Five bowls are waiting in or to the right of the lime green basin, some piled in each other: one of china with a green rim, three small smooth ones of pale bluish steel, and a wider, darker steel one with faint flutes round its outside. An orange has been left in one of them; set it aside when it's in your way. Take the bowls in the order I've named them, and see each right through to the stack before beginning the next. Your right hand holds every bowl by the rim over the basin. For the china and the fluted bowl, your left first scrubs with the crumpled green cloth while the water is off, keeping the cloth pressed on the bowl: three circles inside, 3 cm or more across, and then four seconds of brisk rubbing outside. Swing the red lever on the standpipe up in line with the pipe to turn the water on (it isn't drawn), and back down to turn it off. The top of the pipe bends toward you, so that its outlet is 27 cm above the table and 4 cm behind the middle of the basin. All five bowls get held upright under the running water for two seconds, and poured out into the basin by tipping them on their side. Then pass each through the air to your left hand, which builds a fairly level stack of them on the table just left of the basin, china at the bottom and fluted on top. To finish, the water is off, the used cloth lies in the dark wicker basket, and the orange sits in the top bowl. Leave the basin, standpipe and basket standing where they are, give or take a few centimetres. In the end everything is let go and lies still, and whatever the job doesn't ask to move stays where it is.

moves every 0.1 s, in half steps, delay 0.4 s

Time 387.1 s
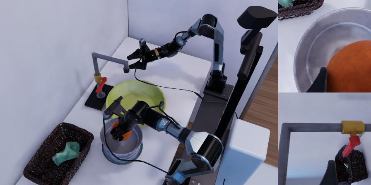C551 R486742497406507466506600505060 L481742398467591525556497583084

L496560500493500491490
L496556500496500494490
L496548500
L496540500
L496526500
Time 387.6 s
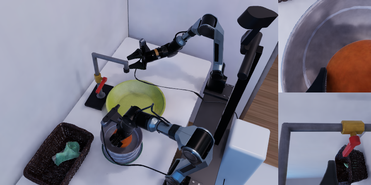C551 R486742497406507466506600505060 L481756397476595518556498583084

L496518500
L496514498499500497514
L498514499499500497514
L498514499499500497512
L498514499
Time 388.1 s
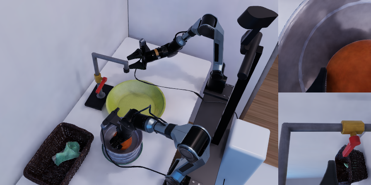C551 R486742497406507466506600505060 L481761398477596517556498583084

L500512500
L501510498
L503508499
L503504499
hold
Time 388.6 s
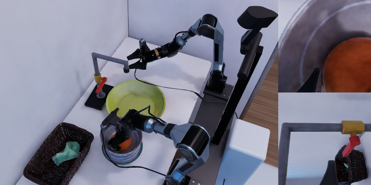C551 R486742497406507466506600505060 L480762397477596517556498583097

L500492500
L500486500501500503500
L500456500503500508500
L500426500508500512500
L501392498510500517500
L503376497511500520500
L513374490515500522500
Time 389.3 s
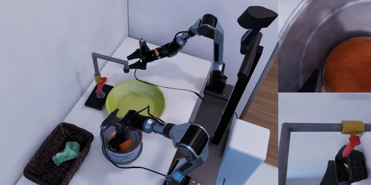C551 R486742497406507466506600505060 L480762397478596517556498583097

L522376485516500524500
L539388471517500527500
L551400461520500530500
L551426463517500527500
L544450469513500521500
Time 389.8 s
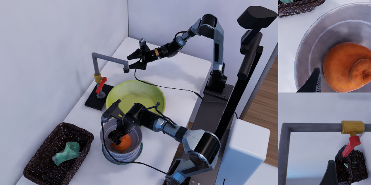C551 R486742497406507466506600505060 L480742397467591525556498583097

L528476481506500511500
L515488489502500505500
L509496495
L507496494
L506496496
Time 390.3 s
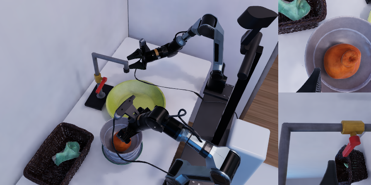C551 R486742497406507466506600505060 L488726391450579535556498583097

L504496495
L504498495
L502498496
hold
hold
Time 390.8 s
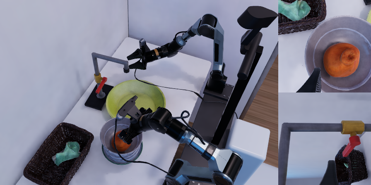C551 R486742497406507466506600505060 L489725391450579536556498583097

hold
hold
hold
hold
hold
